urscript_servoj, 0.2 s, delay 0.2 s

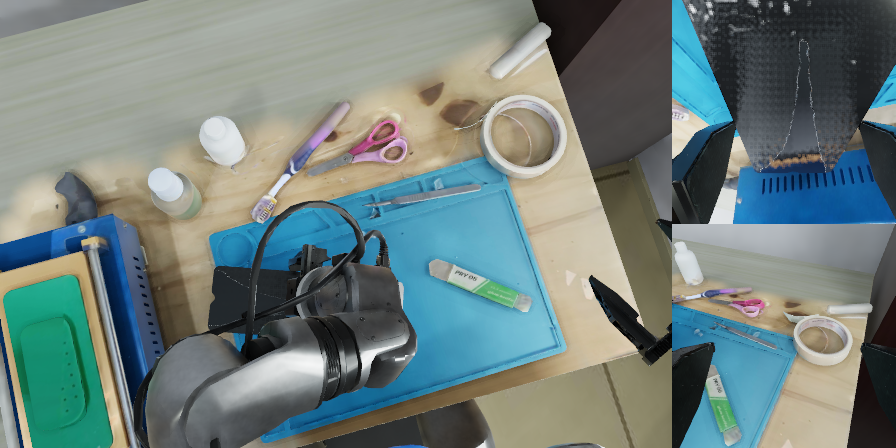R joints 18 -40 -91 -40 58 71 60, 165 -277 172, 89 36 -28, 37 -93 -1, 82. L joints -140 18 -107 -14 -62 73 -51, 224 39 63, 14 38 -91, -93 36 1, 71. Camera 165 8 760, 18 -5 -98, -29 -96 0
servoj([0.3116, -0.7056, -1.5911, -0.7053, 1.0193, 1.2412, 1.0547]) # right
rq_move(0) # right
servoj([-2.4362, 0.3094, -1.8692, -0.2363, -1.0818, 1.2655, -0.8930]) # left
rq_move(34) # left

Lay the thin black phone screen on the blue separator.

servoj([-2.5941, 0.4604, -1.9452, -0.3556, -0.9347, 1.0474, -1.0411]) # left
rq_move(160) # left
